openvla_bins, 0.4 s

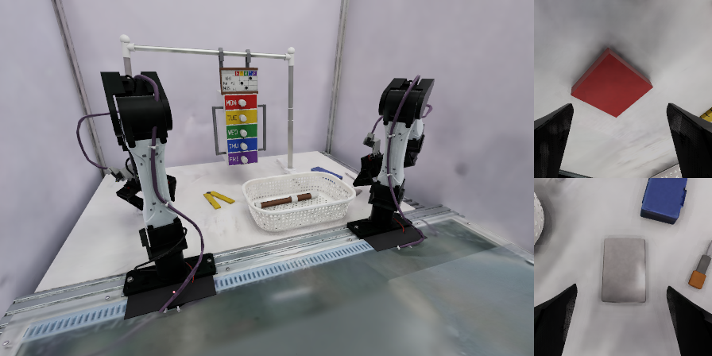R 363 3 965, -68 19 71, 65 -30 70, 86. L -339 89 788, -12 80 59, 36 -52 78, 88. Camera 456, 0 -91 -40

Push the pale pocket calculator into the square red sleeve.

127 128 128 128 128 129 248 126 127 126 118 92 86 254
